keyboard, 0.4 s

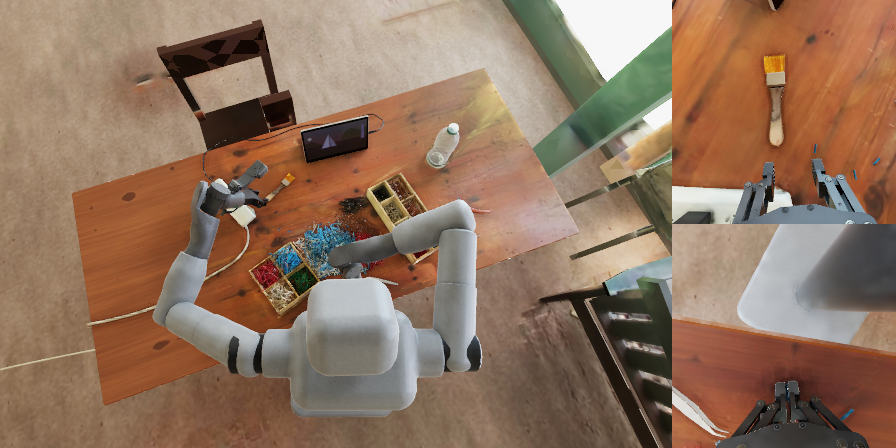R 83 1257 153, 17 95 -27, -84 0 -54, 3. L -254 1159 483, 32 86 39, 77 0 -64, 37. Camera 1271, 0 95 31, 100 0 0

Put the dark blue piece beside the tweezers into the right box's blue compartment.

R> d40 r49 w34 e14 x3
